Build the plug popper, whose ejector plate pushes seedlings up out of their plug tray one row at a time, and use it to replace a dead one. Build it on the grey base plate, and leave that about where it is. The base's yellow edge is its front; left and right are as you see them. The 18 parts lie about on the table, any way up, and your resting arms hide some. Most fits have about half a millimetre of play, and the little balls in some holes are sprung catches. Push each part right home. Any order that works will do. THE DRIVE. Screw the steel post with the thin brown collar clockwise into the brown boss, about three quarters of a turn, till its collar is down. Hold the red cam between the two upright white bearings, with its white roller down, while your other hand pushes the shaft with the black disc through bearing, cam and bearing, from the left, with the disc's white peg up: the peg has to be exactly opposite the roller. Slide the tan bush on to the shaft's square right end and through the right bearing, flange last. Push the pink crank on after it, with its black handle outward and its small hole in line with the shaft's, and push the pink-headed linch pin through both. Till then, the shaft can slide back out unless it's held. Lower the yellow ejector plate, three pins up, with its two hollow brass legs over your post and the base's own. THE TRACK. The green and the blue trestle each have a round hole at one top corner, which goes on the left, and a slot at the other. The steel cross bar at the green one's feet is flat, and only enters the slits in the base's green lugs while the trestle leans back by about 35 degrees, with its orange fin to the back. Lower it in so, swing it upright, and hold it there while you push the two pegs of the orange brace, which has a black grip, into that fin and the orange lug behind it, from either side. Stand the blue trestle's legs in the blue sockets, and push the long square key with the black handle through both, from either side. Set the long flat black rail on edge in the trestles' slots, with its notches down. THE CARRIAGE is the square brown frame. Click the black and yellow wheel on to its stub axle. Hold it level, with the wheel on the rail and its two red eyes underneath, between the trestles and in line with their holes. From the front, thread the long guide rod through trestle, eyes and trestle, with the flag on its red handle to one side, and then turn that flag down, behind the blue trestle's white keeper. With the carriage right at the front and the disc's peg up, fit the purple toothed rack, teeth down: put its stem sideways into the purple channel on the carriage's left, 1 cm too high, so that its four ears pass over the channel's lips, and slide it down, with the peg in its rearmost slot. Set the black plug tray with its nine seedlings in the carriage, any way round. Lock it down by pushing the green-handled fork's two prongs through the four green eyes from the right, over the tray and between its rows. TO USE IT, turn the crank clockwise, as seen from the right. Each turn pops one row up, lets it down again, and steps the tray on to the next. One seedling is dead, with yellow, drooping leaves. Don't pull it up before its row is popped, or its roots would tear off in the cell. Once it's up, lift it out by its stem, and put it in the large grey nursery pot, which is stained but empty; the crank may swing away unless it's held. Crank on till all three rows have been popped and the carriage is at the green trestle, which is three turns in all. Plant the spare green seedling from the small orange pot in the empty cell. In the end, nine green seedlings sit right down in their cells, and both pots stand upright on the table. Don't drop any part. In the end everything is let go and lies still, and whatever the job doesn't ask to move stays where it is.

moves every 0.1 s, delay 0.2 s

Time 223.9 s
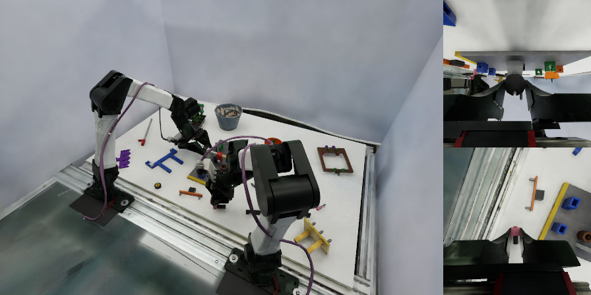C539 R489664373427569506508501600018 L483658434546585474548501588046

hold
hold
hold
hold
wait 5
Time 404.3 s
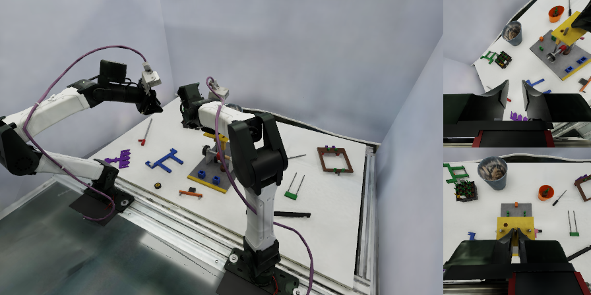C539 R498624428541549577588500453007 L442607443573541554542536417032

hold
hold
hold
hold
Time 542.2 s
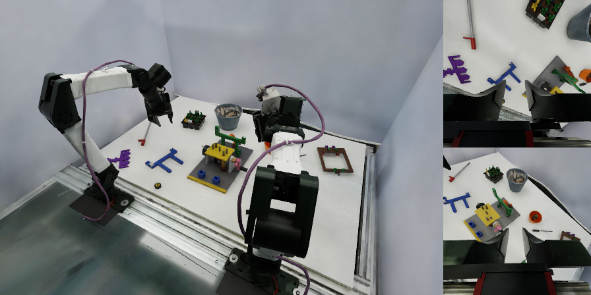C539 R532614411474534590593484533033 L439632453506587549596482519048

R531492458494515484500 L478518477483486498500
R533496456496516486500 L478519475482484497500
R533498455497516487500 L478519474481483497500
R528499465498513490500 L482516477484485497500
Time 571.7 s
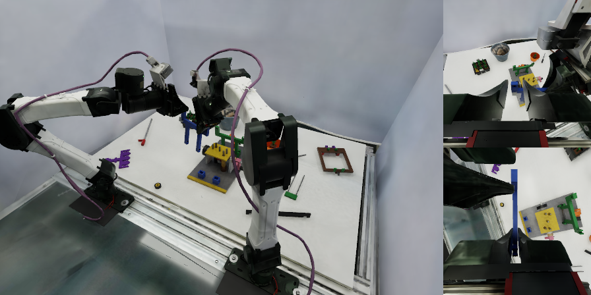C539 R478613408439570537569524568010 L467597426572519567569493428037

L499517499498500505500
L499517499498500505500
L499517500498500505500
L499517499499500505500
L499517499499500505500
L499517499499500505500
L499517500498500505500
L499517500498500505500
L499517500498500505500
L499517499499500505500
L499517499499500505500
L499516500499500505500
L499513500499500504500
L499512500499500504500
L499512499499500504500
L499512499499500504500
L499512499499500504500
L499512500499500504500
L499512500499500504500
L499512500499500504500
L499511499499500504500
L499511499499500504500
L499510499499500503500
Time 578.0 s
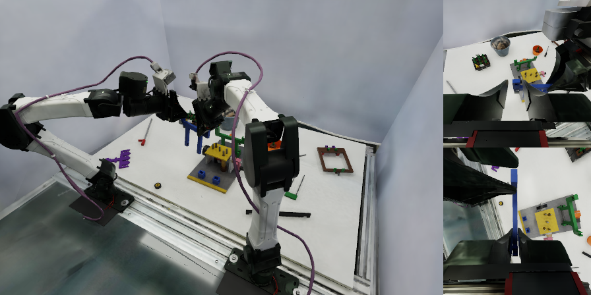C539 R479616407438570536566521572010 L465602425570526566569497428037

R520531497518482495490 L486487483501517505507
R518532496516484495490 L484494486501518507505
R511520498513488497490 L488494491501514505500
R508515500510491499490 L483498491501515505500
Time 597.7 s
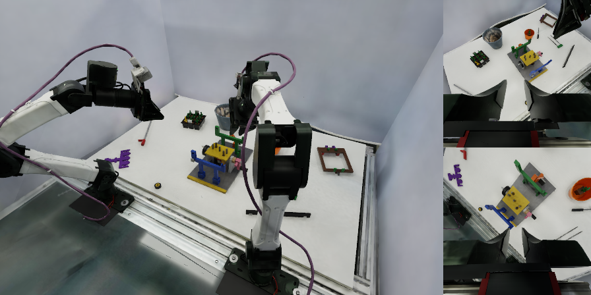C539 R511617412467578553594524524029 L447600420581536546548503412044

R546498515505532495500
R546503515505532495500
R546505515505532495500
R547508516505533494500
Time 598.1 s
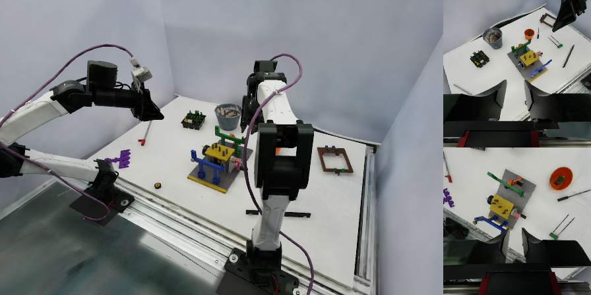C539 R522618415485579560598520498029 L447600420581536546548503412044

R548510516505533494500
R547512516506533493500
R548516516506533493500
R547519516505534493500
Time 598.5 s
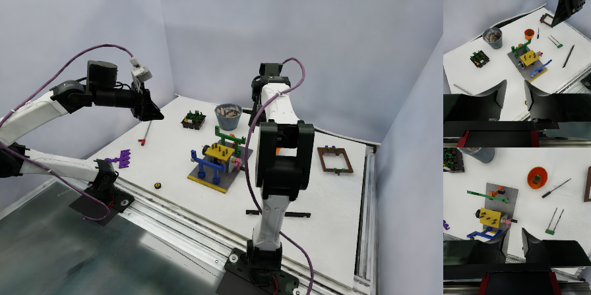C539 R533620418505578562595516472029 L447600420581536546548503412044

R547520516505534492500
R546520516506534491500
R545521514507534491500
R542523513507534490500
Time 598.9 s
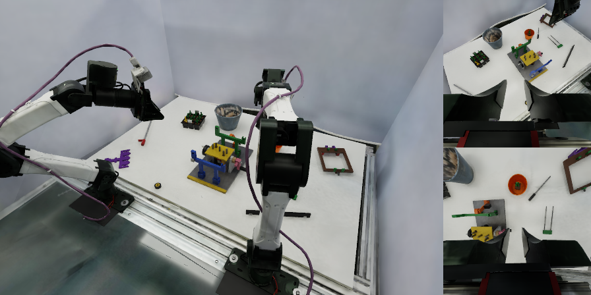C539 R543626421525577559585512448029 L447600420581536546548503412044

R539523514508534489500
R536525514508534488500
R533526513509533486500
R528528513510533485500
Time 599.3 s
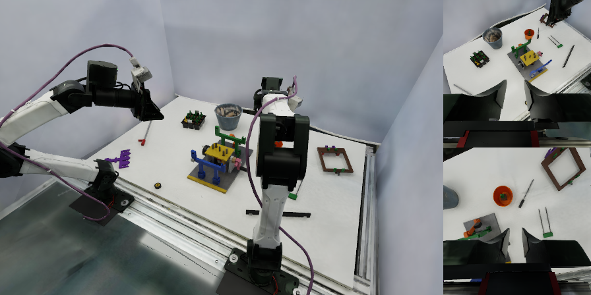C539 R552633424545573551569507428029 L447600420581536546548503412044

R522529514510531483500
R513529519511527483500
R507529522511524483500
R506516518511518486500
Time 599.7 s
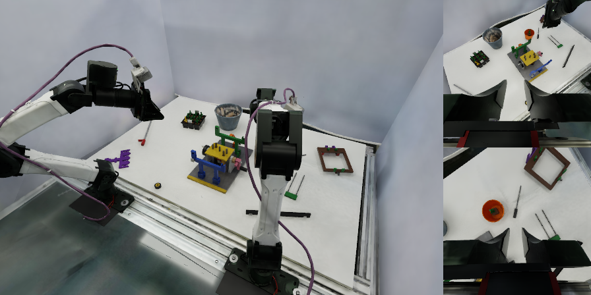C539 R559644428564566539549504413029 L447600420581536546548503412044

R505511516510513488500
R506503516510509489500
R505503516509508490500
R506506510506506492500
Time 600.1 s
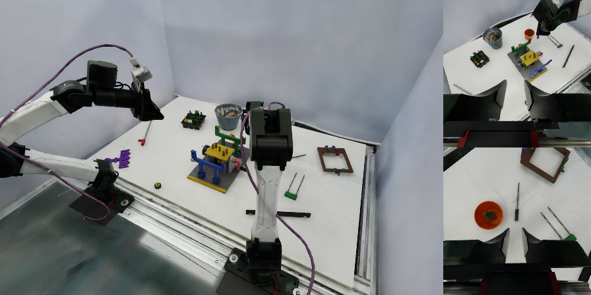C539 R558655432574559532538502408029 L447600420581536546548503412044

R507506505503505493500
R510502500503505493500
R512501498502505493500
R512505496500505494500
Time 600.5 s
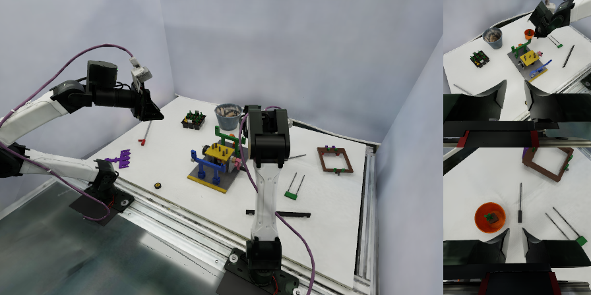C539 R558659435576556532536503407029 L447600420581536546548503412044

R512508493499505494500
R512509492498505494500
R511507491498505494500
R510505490498505494500
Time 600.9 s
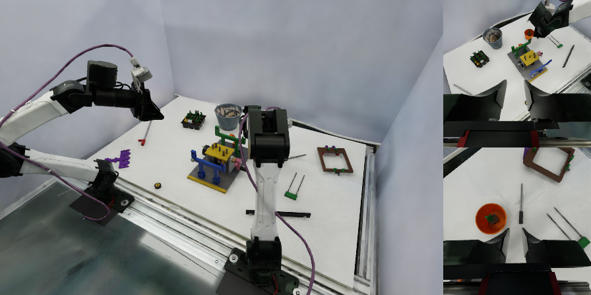C539 R558659435577556532536503407029 L447600420581536546548503412044

R510504490498505494500
R510503490498505494500
R510503490498505494500
R510503490498505495500
R509504490498505495500
R510504490498505495500
R510503490499505495500
R509503490499504495500
R509503491499504495500
R510503491499505495500
R510501493499504494500
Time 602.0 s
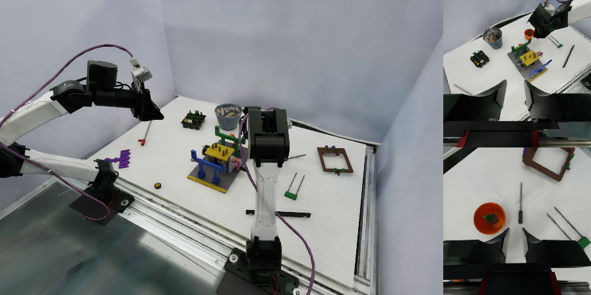C539 R558661435577556531536502407029 L447600420581536546548503412044

R509501493500504495500
R509500493500504495500
R509501493500504494500
R509501493500504494500
R510501493499504495500
R510500493499505495500
R509500493499504495500
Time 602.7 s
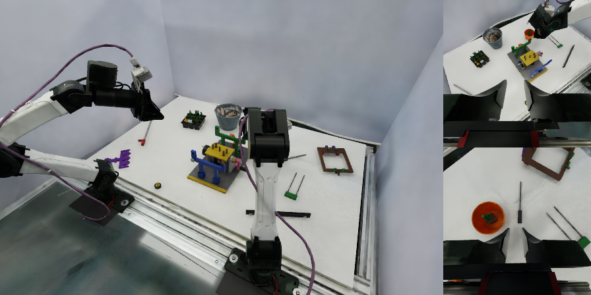C539 R558661434577556531536502407029 L447600420581536546548503412044

R510500493499504494500
R510500493500504494500
R514505497501504494500
R518510501502504494500
R518510501501504494500
R520515498499504495500
R520515495498504495500
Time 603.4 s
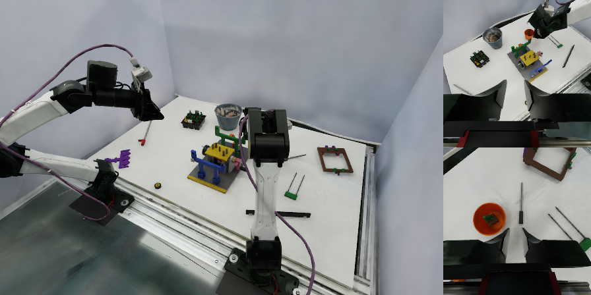C539 R559662436577555532536504407029 L447600420581536546548503412044

R518512495499503495500
R517512495499503495500
R515512495499503496500
R514511496499503496500
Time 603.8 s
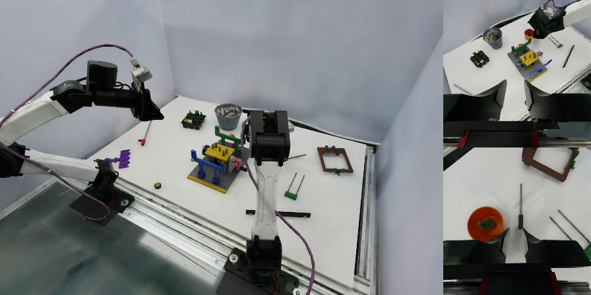C539 R562665436578555531535503406029 L447600420581536546548503412044

R514512494498503496500
R513512494498503496500
R513512493498503496500
R512511492498503497500
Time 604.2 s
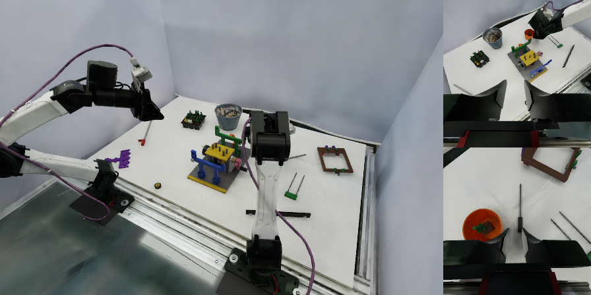C539 R564667437578554530535503406029 L447600420581536546548503412044

R510511491497503497500
R509511490497503497500
R508512490496503497500
R508511490496503497500
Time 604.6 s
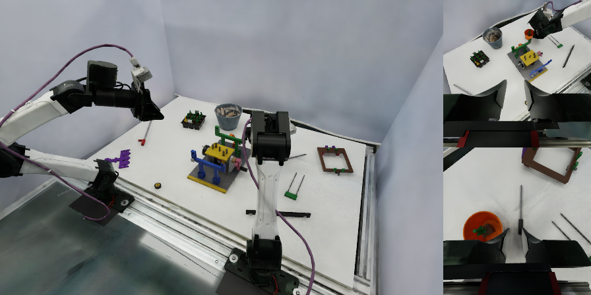C539 R565667437579553531534504406029 L447600420581536546548503412044

R508511490496503497500
R508511490496503497500
R508511490496503497500
R508511490496503497500
R508511490496502498500
R506511490496502499500
R504511491496501500500
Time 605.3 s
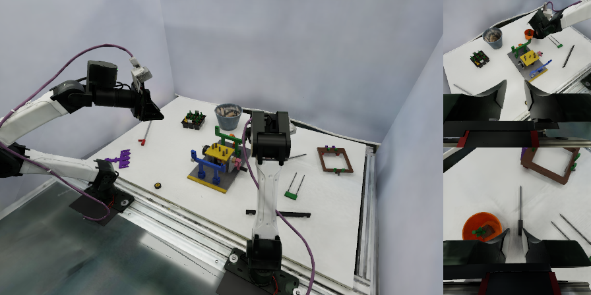C539 R566667437580552530533503406029 L447600420581536546548503412044

R502511491496500500500
R501511492496500500500
R501511492496500501500
R500511493497500501500
